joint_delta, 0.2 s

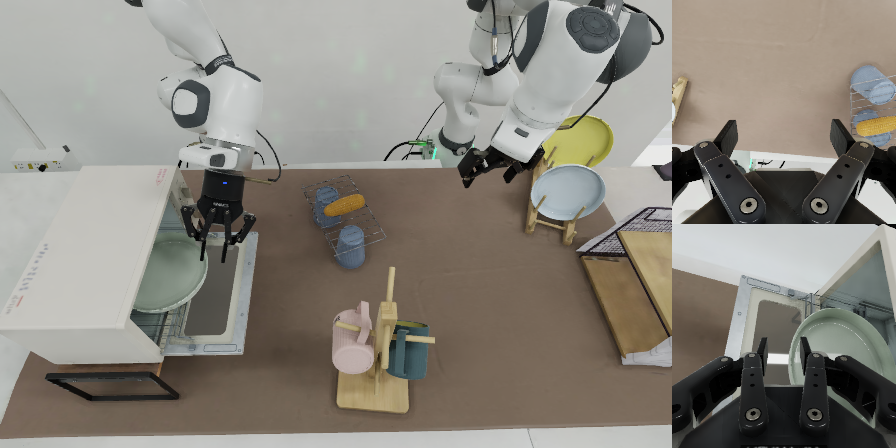R joints 26 -4 -9 -120 -49 145 42, 648 -272 294, 67 -21 -71, 6 -94 33, 35. L joints -26 3 7 -87 -5 83 -22, 519 277 348, -15 -4 -99, 14 -99 2, 88. Camera 1051 -58 916, -61 3 -80, 4 100 1

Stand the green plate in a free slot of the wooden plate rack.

R489485493476478535552501
